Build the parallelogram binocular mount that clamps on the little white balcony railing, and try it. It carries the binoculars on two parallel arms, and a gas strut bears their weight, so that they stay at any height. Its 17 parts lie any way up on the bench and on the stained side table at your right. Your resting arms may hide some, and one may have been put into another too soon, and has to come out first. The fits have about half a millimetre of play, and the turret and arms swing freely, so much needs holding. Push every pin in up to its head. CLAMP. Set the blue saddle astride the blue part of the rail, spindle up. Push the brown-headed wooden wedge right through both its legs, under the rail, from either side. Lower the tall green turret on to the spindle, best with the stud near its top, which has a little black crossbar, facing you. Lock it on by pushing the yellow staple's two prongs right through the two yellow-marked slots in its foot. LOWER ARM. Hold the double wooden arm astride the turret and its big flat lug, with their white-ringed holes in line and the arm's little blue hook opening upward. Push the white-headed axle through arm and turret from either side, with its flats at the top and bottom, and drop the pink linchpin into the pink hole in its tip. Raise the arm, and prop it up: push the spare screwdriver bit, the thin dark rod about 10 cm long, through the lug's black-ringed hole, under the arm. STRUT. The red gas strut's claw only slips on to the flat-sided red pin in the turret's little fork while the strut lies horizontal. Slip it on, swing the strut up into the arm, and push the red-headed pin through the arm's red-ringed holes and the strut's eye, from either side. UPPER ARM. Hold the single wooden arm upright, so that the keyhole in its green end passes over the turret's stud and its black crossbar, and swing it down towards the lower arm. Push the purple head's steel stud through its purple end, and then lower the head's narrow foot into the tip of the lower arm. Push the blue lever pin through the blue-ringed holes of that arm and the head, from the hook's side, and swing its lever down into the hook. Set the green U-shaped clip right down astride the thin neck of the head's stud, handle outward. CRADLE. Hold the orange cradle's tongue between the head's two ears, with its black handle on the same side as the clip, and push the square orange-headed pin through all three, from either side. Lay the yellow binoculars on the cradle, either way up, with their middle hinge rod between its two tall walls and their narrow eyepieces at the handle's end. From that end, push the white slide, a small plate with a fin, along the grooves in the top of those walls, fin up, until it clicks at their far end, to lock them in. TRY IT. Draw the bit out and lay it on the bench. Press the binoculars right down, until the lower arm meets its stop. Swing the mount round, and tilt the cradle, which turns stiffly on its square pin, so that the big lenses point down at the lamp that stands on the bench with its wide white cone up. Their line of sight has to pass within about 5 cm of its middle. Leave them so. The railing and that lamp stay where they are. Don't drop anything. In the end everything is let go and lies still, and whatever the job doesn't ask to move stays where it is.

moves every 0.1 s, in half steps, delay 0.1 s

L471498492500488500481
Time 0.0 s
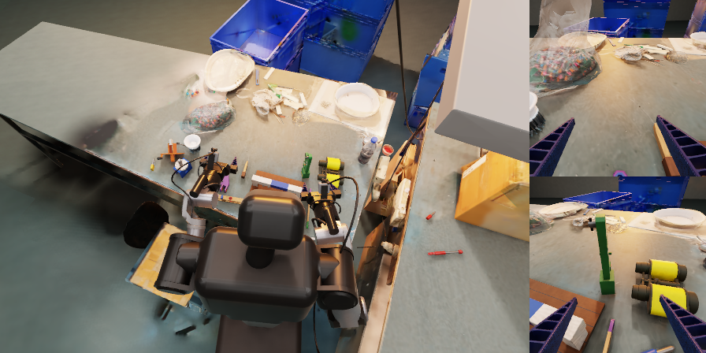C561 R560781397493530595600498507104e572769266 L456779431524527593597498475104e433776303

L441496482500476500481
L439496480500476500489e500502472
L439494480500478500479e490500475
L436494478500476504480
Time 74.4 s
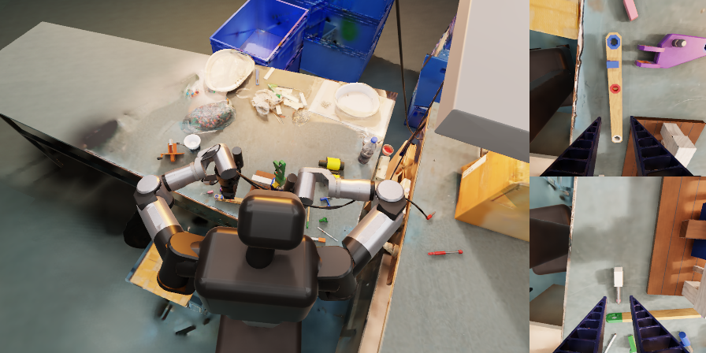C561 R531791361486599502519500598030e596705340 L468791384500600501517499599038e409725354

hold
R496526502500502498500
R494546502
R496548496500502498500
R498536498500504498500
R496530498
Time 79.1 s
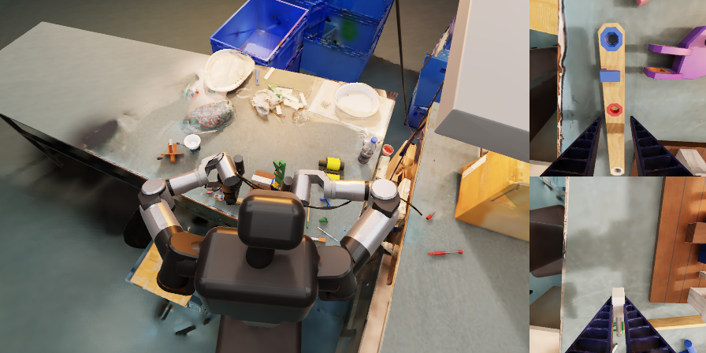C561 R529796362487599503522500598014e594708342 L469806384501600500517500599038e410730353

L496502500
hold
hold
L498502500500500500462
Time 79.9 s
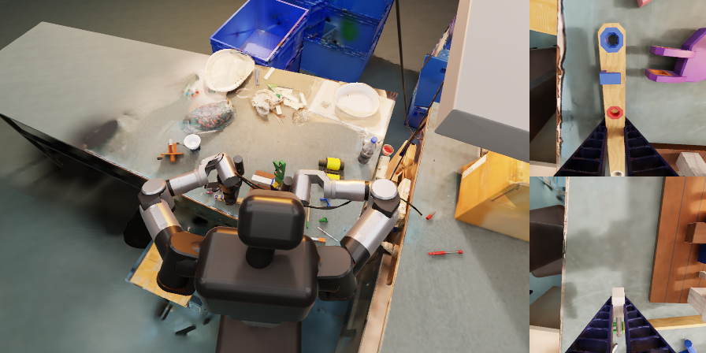C561 R529796362487599503522500598014e594708342 L469807384501600500517500599020e410730352

L500500500500500500482
L500478500
L500454500
L502442504
L502442504
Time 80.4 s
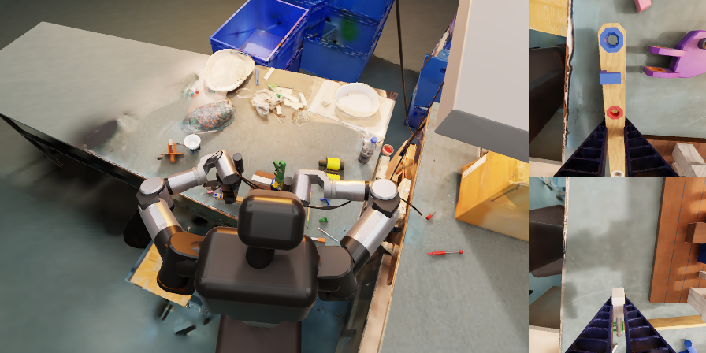C561 R529796362487599503522500598014e594708342 L468801384501600499517501599020e409728353

L502466502
L502488502
hold
hold
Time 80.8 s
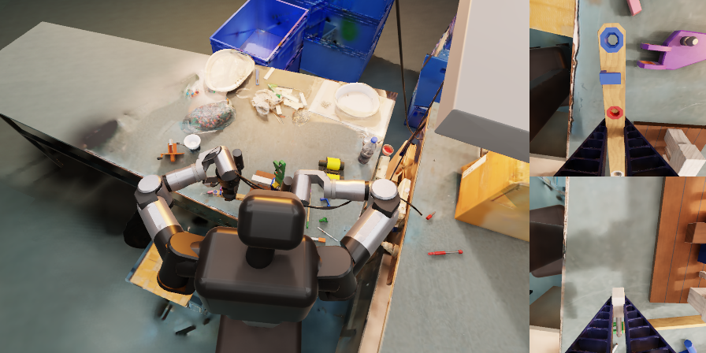C561 R529796362487599503522500598014e594707342 L469796384501600500517500599020e409725354

R485482519508500505490
R468462538517502513490
R459452547521502515490
R476472528515502509490
R474472528515500509490 Le498484504
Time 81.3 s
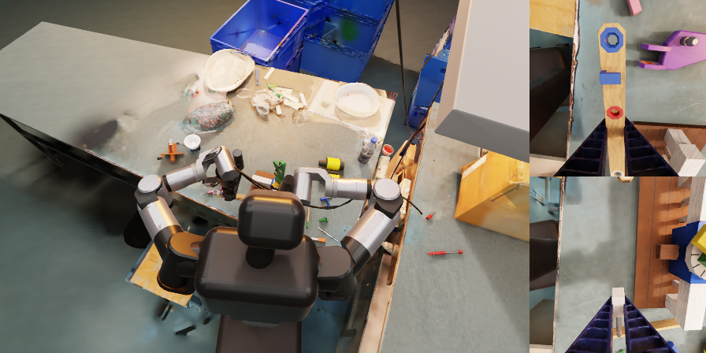C561 R524789368481597514524491597014e595705341 L469796384501600500517500599020e409725354

R468462536517502513490 Le498482504
R461452545521502517490
R476470528513500509490
R474470526513500509490 L505492510508506497490
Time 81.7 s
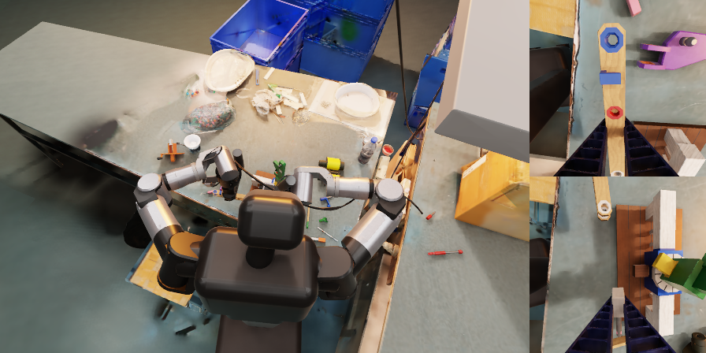C561 R518782376473593525526482595014e595703341 L469795384501600500517500599020e408723354

R464458534517502515490 L511482517518512497490
R456450539521500517490 L513476521522514497490
R477470524513500509490 L511484511512508497490
R475470520511500511490e502510500 L509484513512508497490
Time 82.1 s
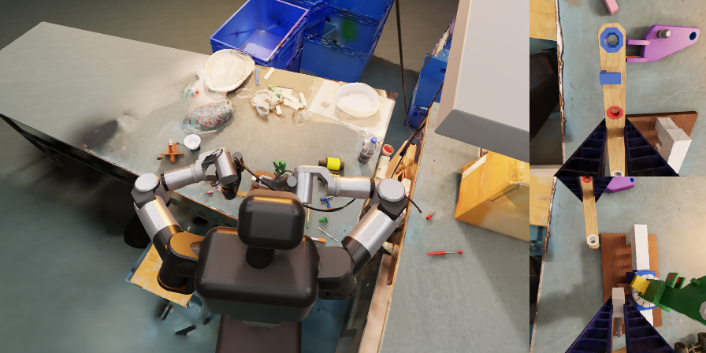C561 R512774382465587536529473592014e595702340 L470792387503599510524490597020e407721353

R466456528517500515490e502512498 L511478519518512495490
R460452531519500517490 L513476521522514495490
R458452527519500519490 L513476521522514497490
R460448529519500519490 L515478517520516497490
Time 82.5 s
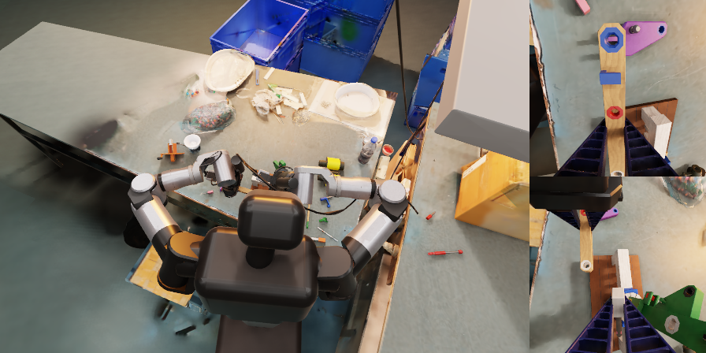C561 R506764389457577547533465588014e596703340 L473788392507597523531476592020e405720353

R462450525517500517490 L515478517520514495490
R461448523517500519490 L513478519520514495490
R461444521519498519490 L513478519520516495490
R467446518517498517490 L513478517520514495490
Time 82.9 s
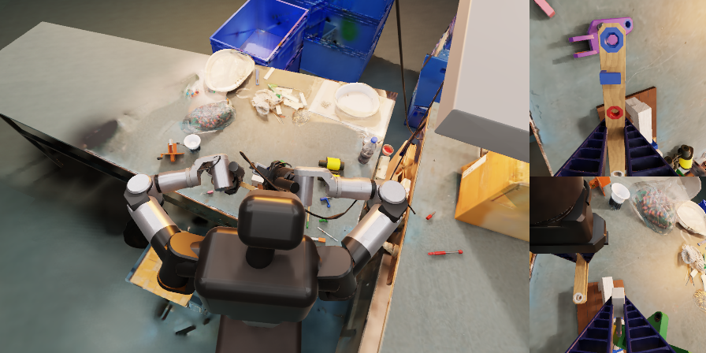C561 R498753395448564557539458582014e596704340 L476783396513592537539461583020e402718351

R467444514517498519490 L513478517520514497490
R467440514519498519490 L513478517522514497490
R469444512517498517490 L513480517520514495490
R471442510517498519490e498528502 L513480515518514497490
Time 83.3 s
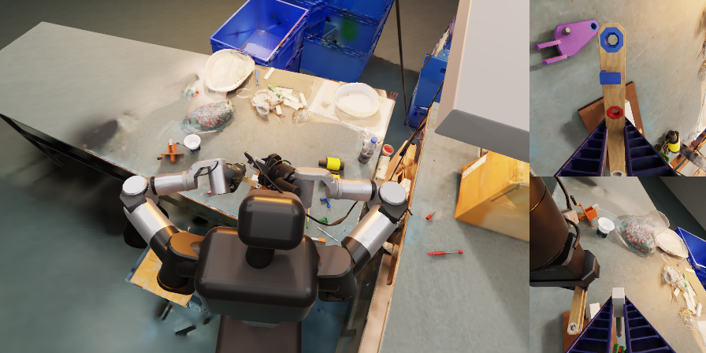C561 R492740399441548565544452576014e596706340 L478778401520585550545447572020e399718349

R472436508519496519490e498532500 L513478519522514497490
R474442506517496517490 L513480515520514495490
R478440503519498517490 L511482513518514497490
R478436499521498519490 L513478519520516497490
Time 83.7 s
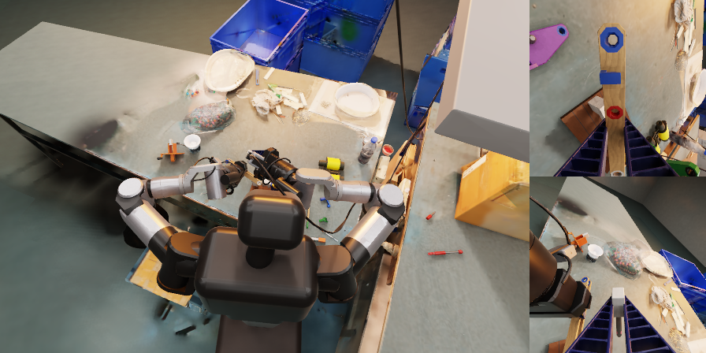C561 R488727401435531570550448569014e595711340 L481773405527575560550436558020e396718346

R480442497517496517490 L513480515518514495490
R482442495519496517490 L513480515520514495490e485512483
R486432493523496517490 L515478517522516497490e487514483
R485446489519496513490 L513484515518514497490
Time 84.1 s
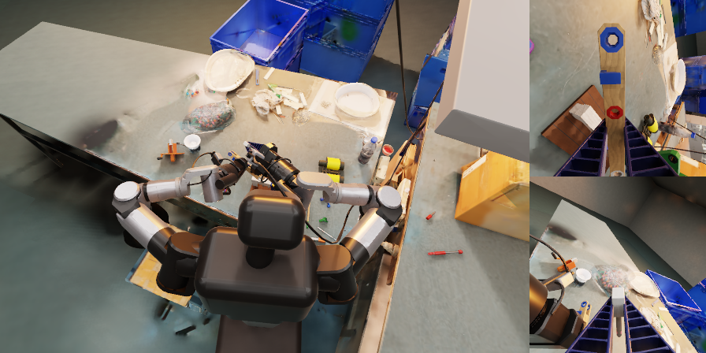C561 R484714401431511572555444562014e595715340 L484768410536564568553426541020e393719343

R489444489521496515490 L513480517518514497490
R491438483523496517490 L513476521522516495490
R493450484519496511490 L509482517518512497490
R494450476523496511490 L509484517520514497490
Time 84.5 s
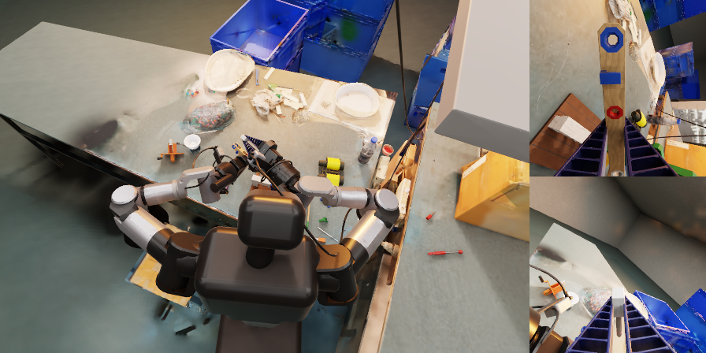C561 R483701398430493571560440553014e594720340 L487762414546552572554419523020e391721341

R498440470531496512490e493550490 L516474525526518494490
R494464476518496507490e493540492 L505488518516510497490
R500472472520496505490 L509484517518512497490
R503460460532496504490 L520472523526520494490
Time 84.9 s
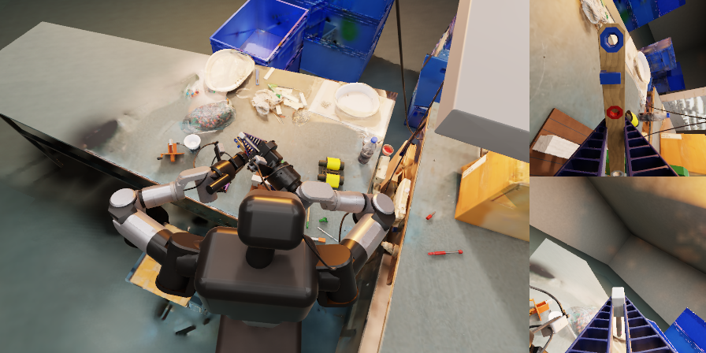C561 R482691394429476566563435544014e593727338 L490757418554538575553415505020e390723339

R503480452536498500490 L518472529528520494490
R503498450536500494490 L516472529530520494490
R501532454531502484490 L516472529530520494490
R501548458529504480490 L514472529528520494490
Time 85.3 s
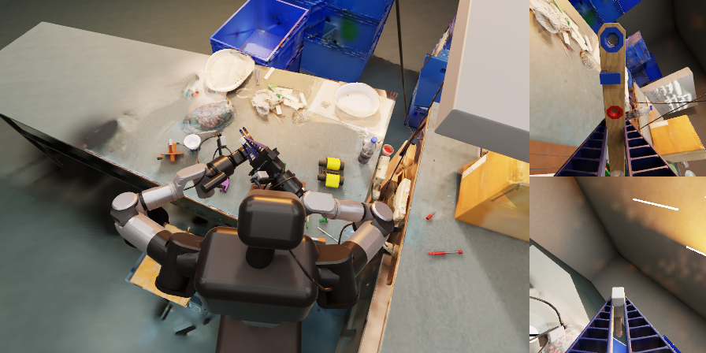C561 R483687384428461558560424525014e595734333 L494750424567519572548415478020e391727337

R502568472521506477490 L516474525526518496490
R503576482514508475490 L516478523524514496490
R503564490511508481490 L515484515518512495490
R506564494507508482490 L514496499508508497490
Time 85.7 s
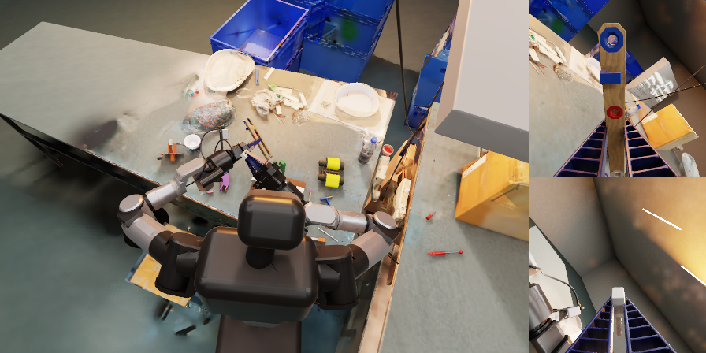C561 R484699379425464556548413509014e599739325 L497744428575503566541420456020e394733338

R508572499505510480490 L517504485
R510576501503510480490 L525504476502504500490
R506550504501506488490 L519502481
R508552505501506488490 L507502491
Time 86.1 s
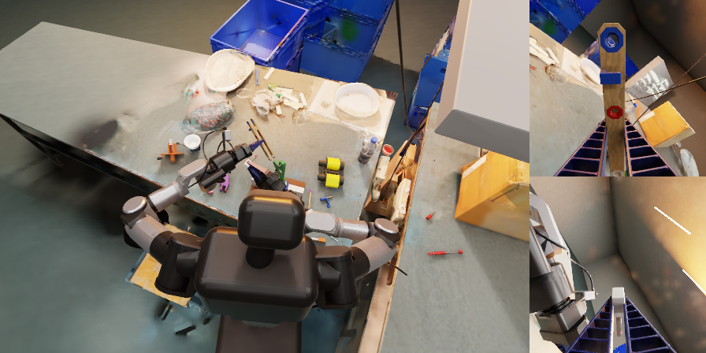C561 R486712378424472559537407503014e601742320 L500744427577500564540421453020e396736338

R512566505503508482490 L504502496
R514580507501510480490 L504502496
R508550503499508488490e500518476 L504502496
R512552505497508488490e500518474 L504502496
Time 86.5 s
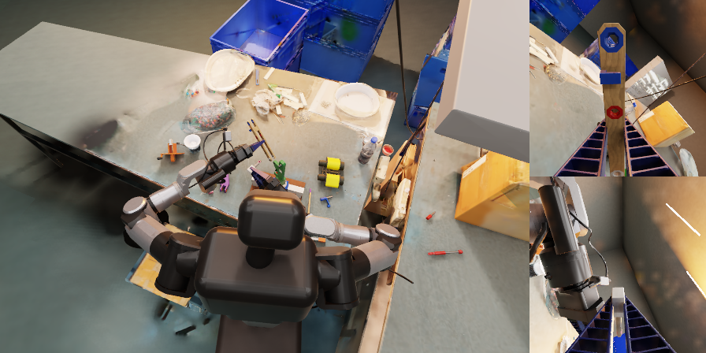C561 R488724379425479563526403499014e603744315 L501744426577500564540421453020e396737338

R516560507499508486490 L504502496
R521574509499510484490
R512552505497506490490
R512552505497506490490
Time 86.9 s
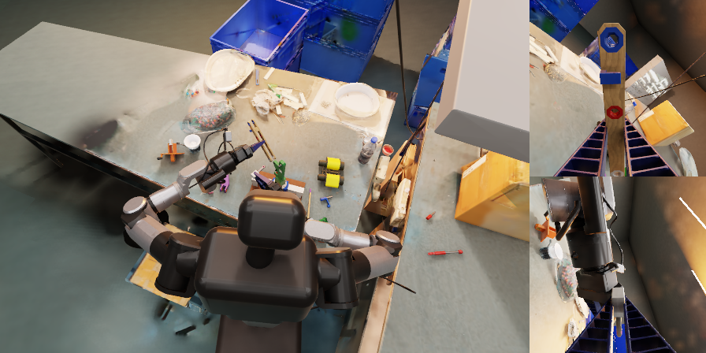C561 R491735380428486568517402498014e603746310 L501744426577500564539421453020e396737338

R518562507499508486490
R521574509497510484490
R514552507497508490490
R510542503497506492490
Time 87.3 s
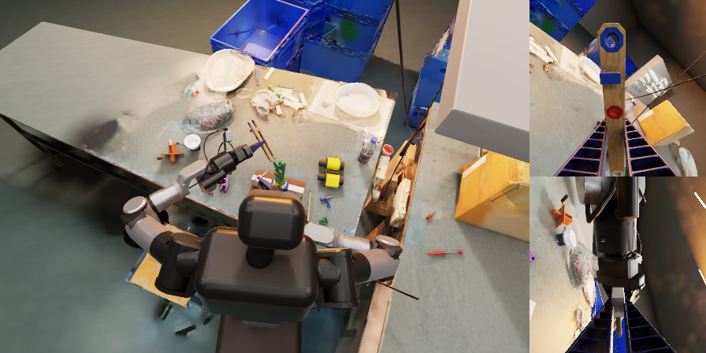C561 R495746382431493572509400499014e604748306 L501744426577500564539421453020e396737338

R508538503499504492490
R510538503499504492490
R506532502498504494490
R504526502498504496490
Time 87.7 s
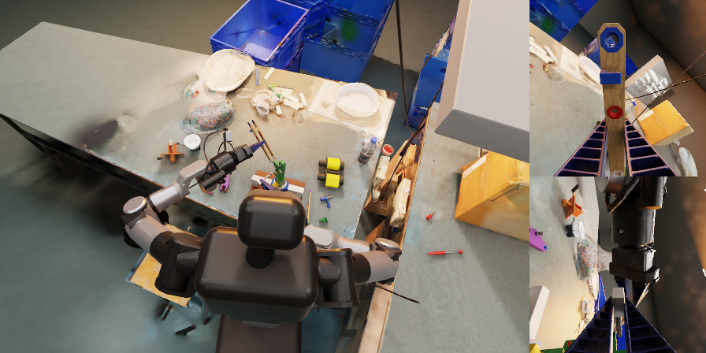C561 R497753383433497574504400499014e603749304 L501744426577500564539421453020e396737338

R504522502
R504520502500502496490
R502518500
R502518500500502496490
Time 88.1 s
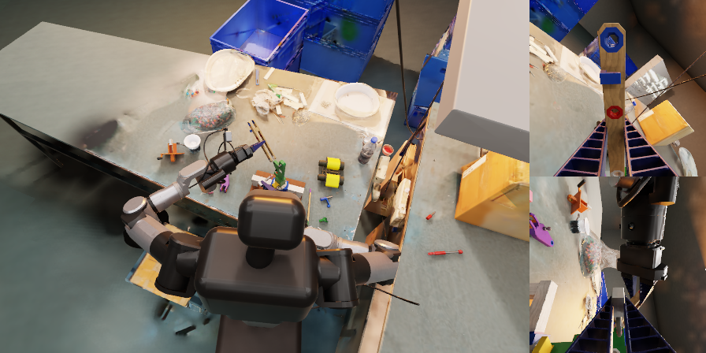C561 R498756383434498575501400499014e603750303 L501744426577500564539421453020e396737338

R504518500
R502512500
R500508500
R498504498
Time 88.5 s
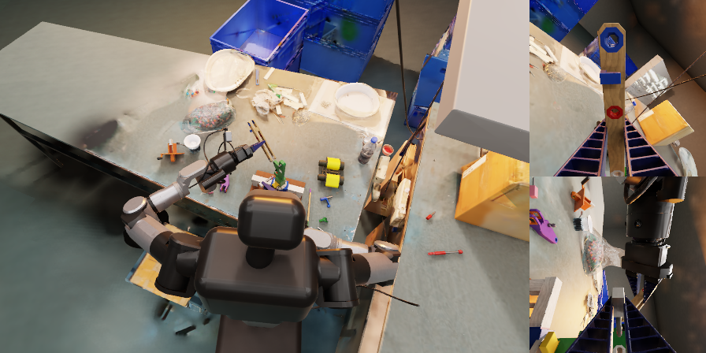C561 R499759384435499576500400499014e603750303 L501744426577500564539421453020e396737338

R498504498
R498504498
hold
hold
hold
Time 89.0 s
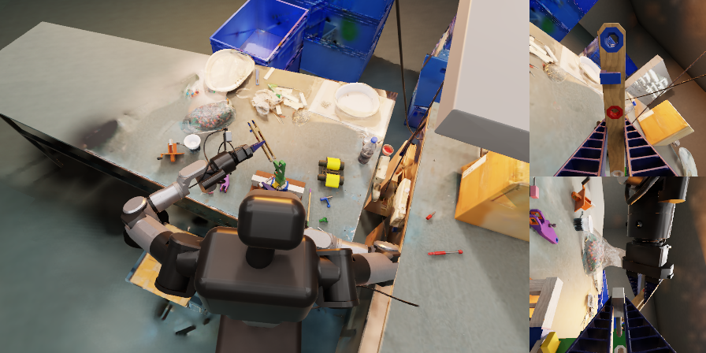C561 R499759383435499576500400499014e603751303 L501744426577500563539421453020e396737338

hold
L498500498
L498502496
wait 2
L504500496
L507502491
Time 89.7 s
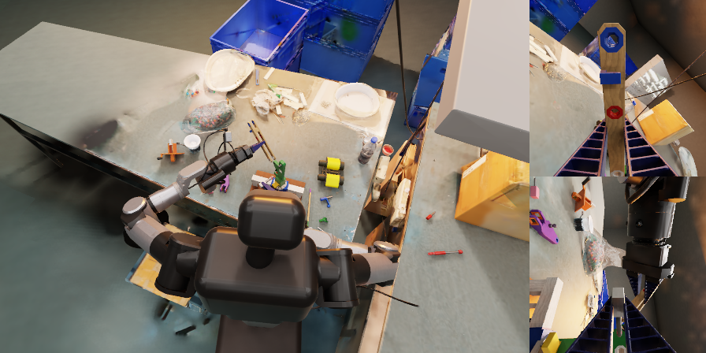C561 R499759383435499576500400499014e603751303 L501744425577500563539421453020e396737338

L504502494
L504504494
L505504492
L506502494
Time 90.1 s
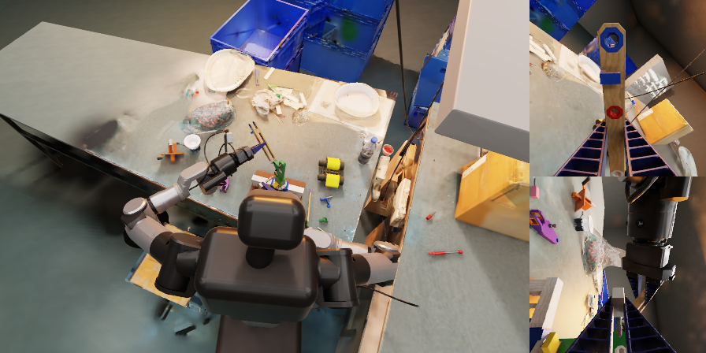C561 R499759383435499576500400499014e603751303 L502744423577500563539421452020e396738337

hold
hold
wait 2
L507502491
L515504483
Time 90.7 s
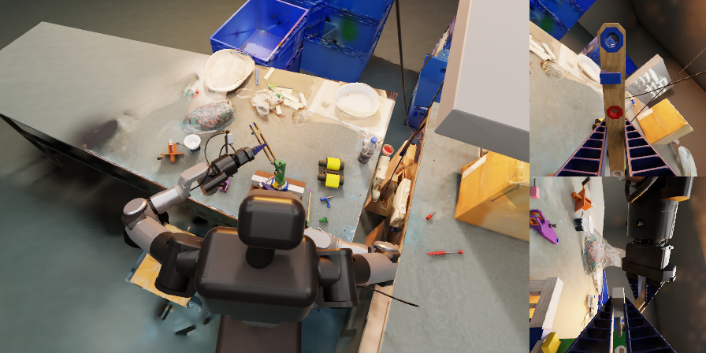C561 R499759383435499576500400499014e603751303 L503744423577500564539421453020e396738337

L519506477
L517506477
L517504477
L517504479
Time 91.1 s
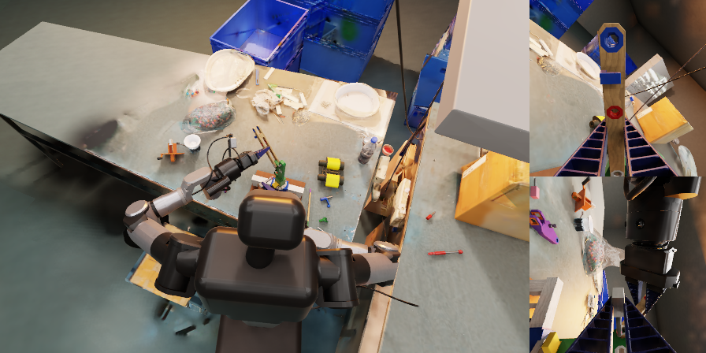C561 R499759383435499576500400499014e603751303 L506745418577500564539421453020e397741336

L511502487
L509504487
L509504487
L511504487
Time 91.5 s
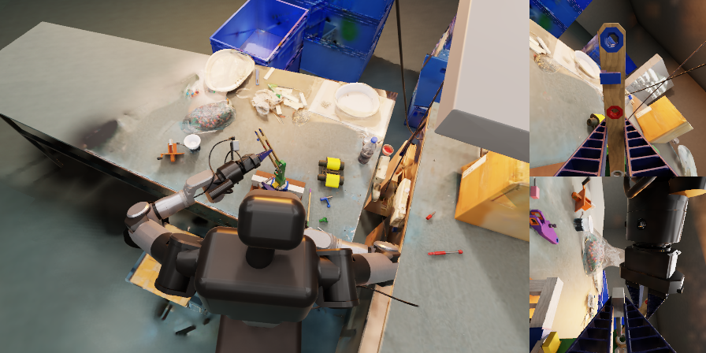C561 R499759383435499576500400499014e603751303 L509746416577500564539421452020e398743335

L507504489
L507506489
L509506489
L507504491
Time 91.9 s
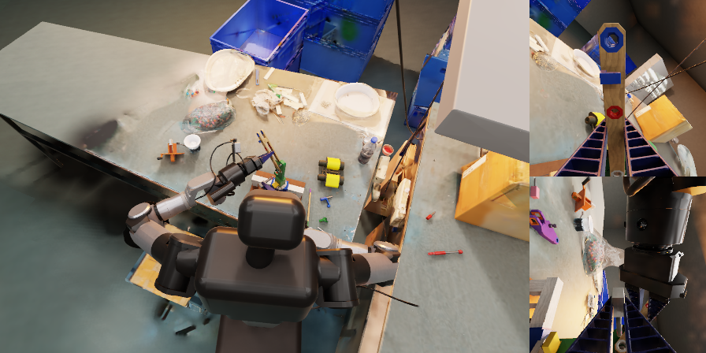C561 R499759383435499576500400499014e603751303 L511746414577500564539421452020e398744335

L504502496
hold
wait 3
L502502500498502502490
hold
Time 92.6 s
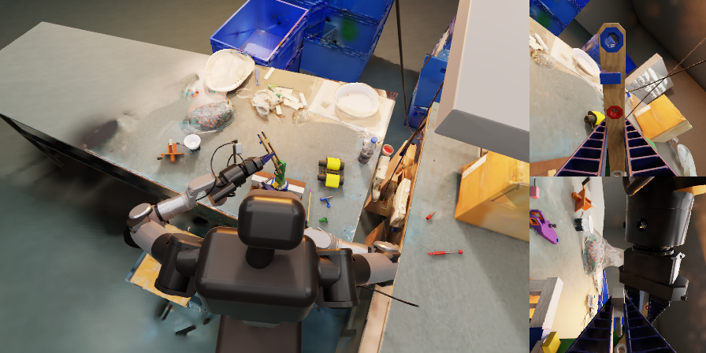C561 R499759383435499576500400499014e603751303 L511746413577501563539421453020e399744335

hold
hold
hold
R509498507498502500490
R515498513498504500490
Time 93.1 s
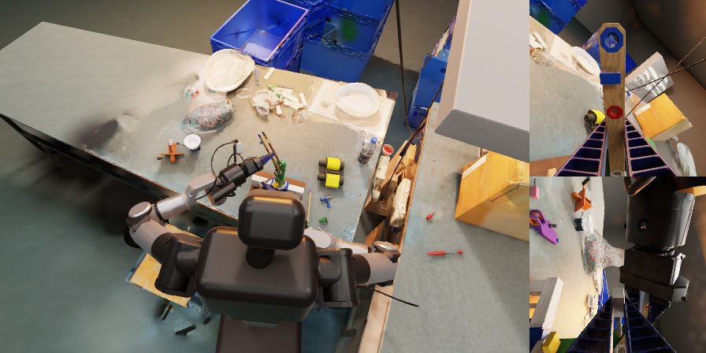C561 R499759383435500576500400500014e603751303 L512746413578501563539421453020e398743335

R517494515
R511494509
R509496509500502500490
R511496509
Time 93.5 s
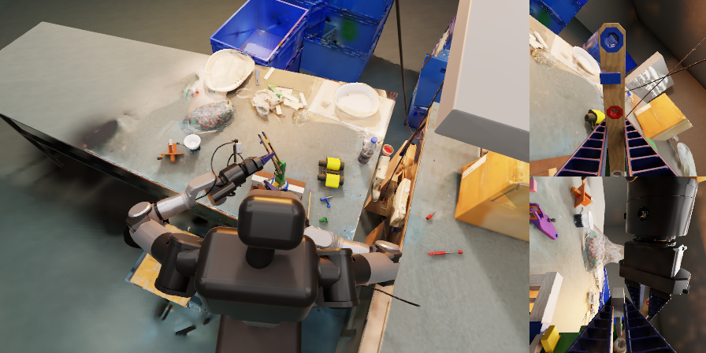C561 R501759385436500577500400501014e603750303 L511746413578501563540421453020e398743336

R513496513502504500490
R513496513
R511498509
R506498506
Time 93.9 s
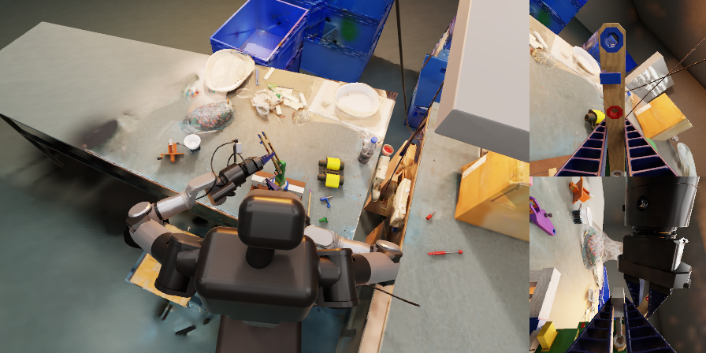C561 R503759387437500578501400500014e604749303 L511746413578501563540421453020e398743336

R504500502
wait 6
R504500504
R509500507
R509500507
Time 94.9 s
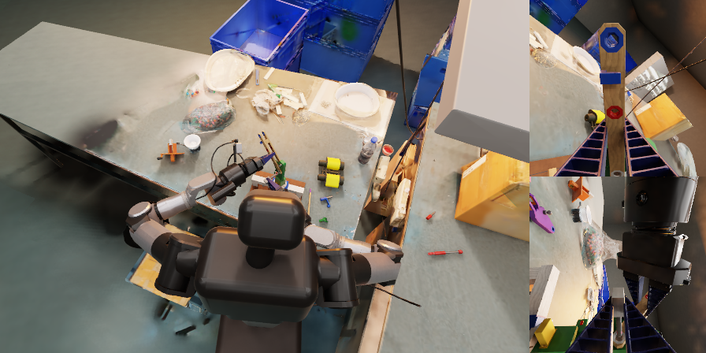C561 R504759388438500578500400500014e604748303 L512746413578501563540421453020e398743336

R509500507
R511500507
R508500505
R502500504
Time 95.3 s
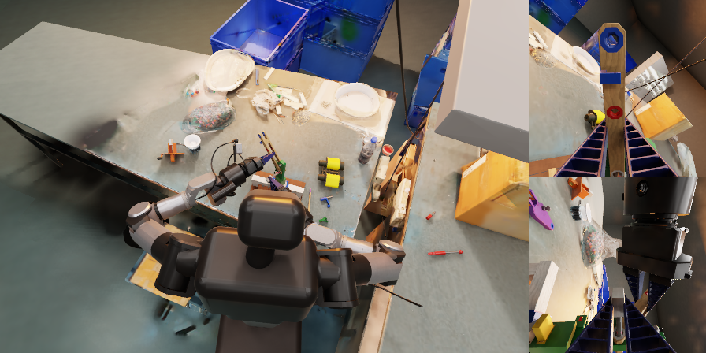C561 R505758389437500578500400500014e605747303 L512746413578501563539421453020e398743336

hold
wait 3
R504500506
R509500507
R511500509
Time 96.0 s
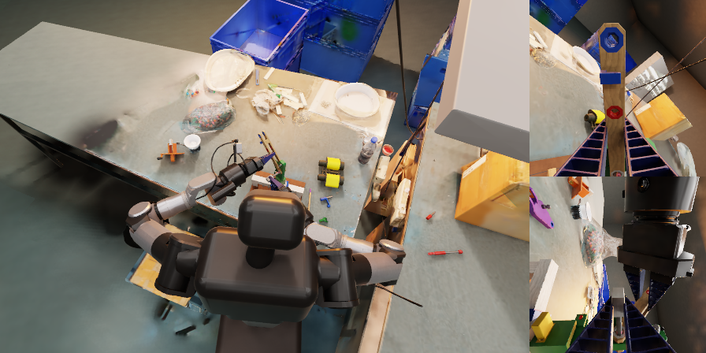C561 R506759390438500578500400500014e605747303 L512746413578501563539421453020e398743336

R511500507498498500490
R506500506
hold
hold
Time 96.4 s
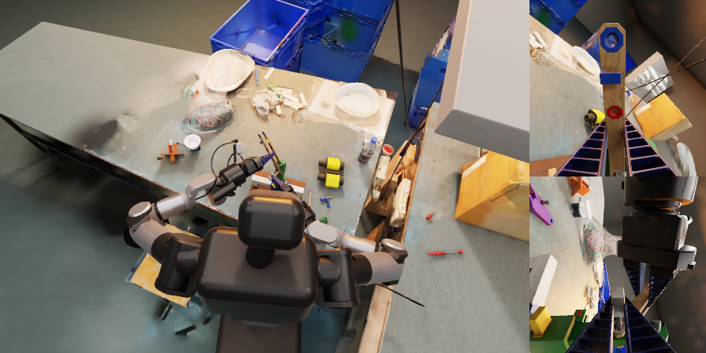C561 R508759391437500578500400501014e607745303 L512746413578501563539421453020e398743336

hold
R509500507
R517500513
R517500513
R513500509
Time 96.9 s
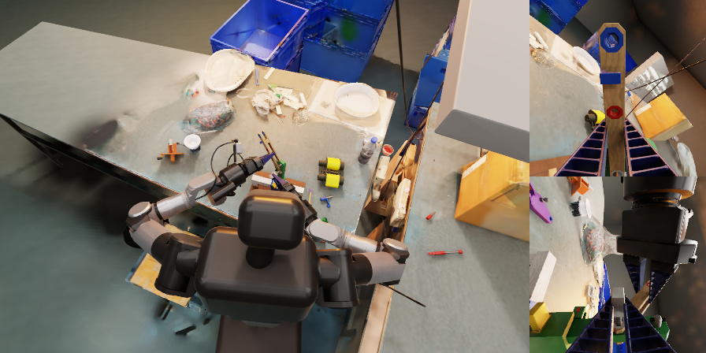C561 R510759393437500578501400501014e607744303 L511746413578501563540421453020e398743336

R513500509
R513500511
R513500509
R508500505
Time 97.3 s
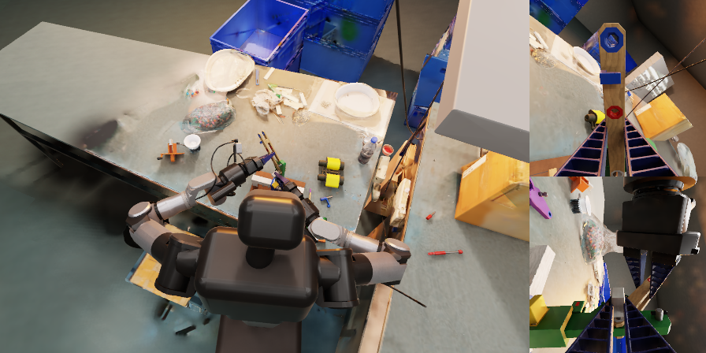C561 R512759395437500578501400501014e608743303 L511746413578501563540421453020e398743336

R508500505
R511500507
R508500505
R504500504
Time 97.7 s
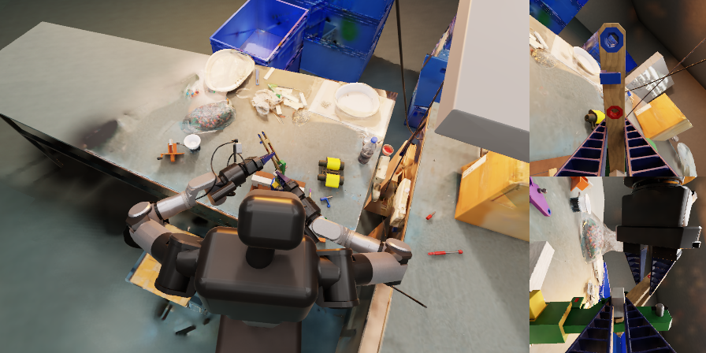C561 R513759396437500577501400501014e608743302 L511746413578501563540421453020e398743336

R504500504
R504500504
R504500504
R504500504
R504500502
R504500502
R504500502
hold
R502500502500500502519
R502500502500500502519
R498500498500500500514
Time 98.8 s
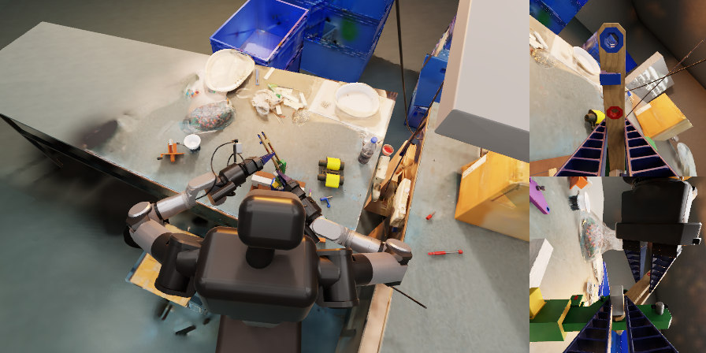C561 R514758397437500578501400500023e608743302 L511746413578501563540421453020e398743336

R491502493
R492500495
R496498496
hold
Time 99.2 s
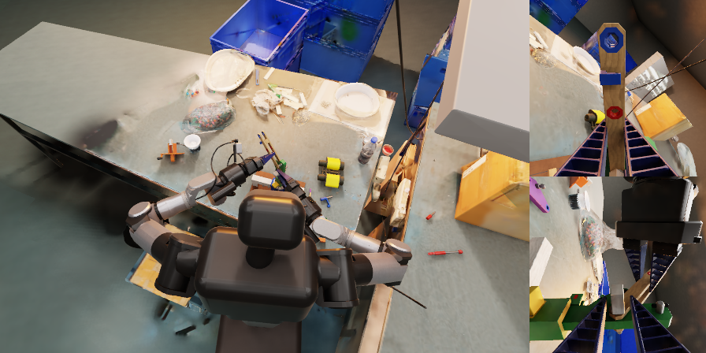C561 R514759397437500578501400501031e609743302 L511746413578501563540421453020e398743336

hold
hold
R519502477
R537502453
R535504460
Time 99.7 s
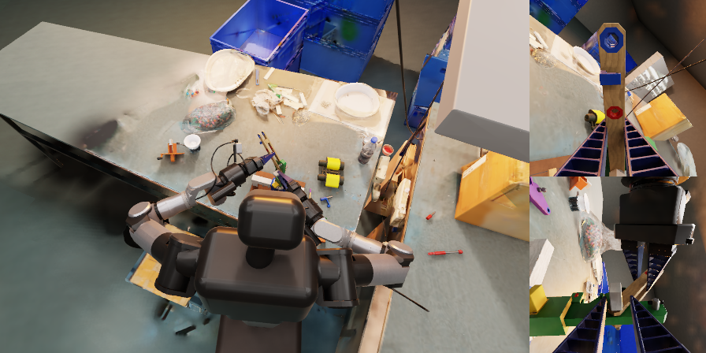C561 R516758393437499578501400500031e610741299 L511746413578501563540421453020e398743336

R536504462499494492500
R545502455501488484500
R536506468501492484500
R526506476501486480500
